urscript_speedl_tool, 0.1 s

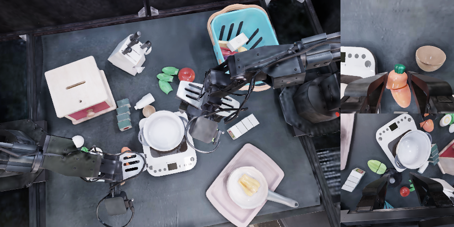R 65 572 144, -26 95 -16, -93 -21 29, 51. L -111 668 13, 21 98 -1, -96 20 -19, 34. Camera 702, 0 97 25, 100 -1 0

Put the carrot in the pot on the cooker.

speedl(in_tool([-0.082, 0.003, 0.021, 0.05, -0.16, 1.23]), a=5) # right
rq_move(30) # right
speedl(in_tool([-0.008, -0.043, -0.194, -0.27, 0.06, -0.03]), a=5) # left
rq_move(140) # left
